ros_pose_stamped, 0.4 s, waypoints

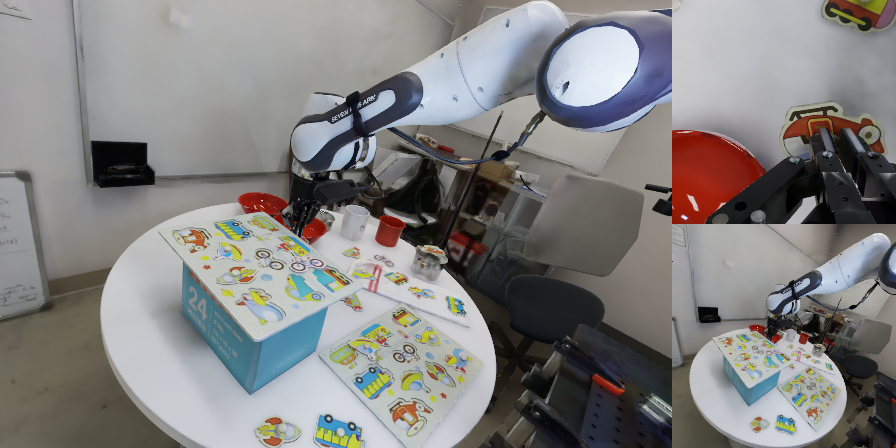R 767 -8 95, 2 0 -100, -13 99 -1, 11. Camera 254 499 485, 56 -72 -42, -69 -68 24
pose: {position: {x: 0.7667, y: -0.0077, z: 0.0954}, orientation: {x: -0.066, y: 0.998, z: -0.003, w: 0.011}}
gripper: {position: 0.0111}

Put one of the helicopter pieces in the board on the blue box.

pose: {position: {x: 0.7466, y: 0.0252, z: 0.2099}, orientation: {x: -0.244, y: 0.970, z: -0.001, w: -0.001}}
gripper: {position: 0.0005}
